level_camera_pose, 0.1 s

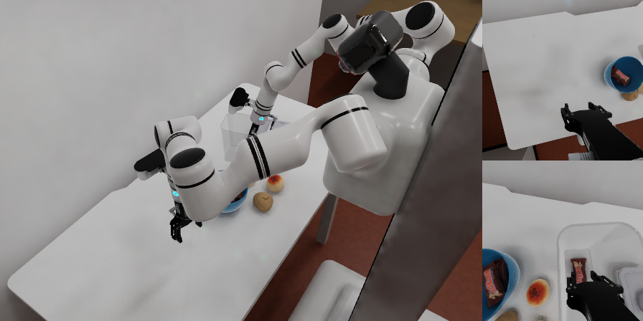R 27 959 1060, -23 97 8, 30 0 95, 44. L -133 854 624, 0 100 -1, 68 0 73, 62. Camera 1006, 0 70 72, 100 0 0
R507740515477597508530500595044 L467713406500600499568500573062

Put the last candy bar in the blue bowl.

R506744514477597507530500595043
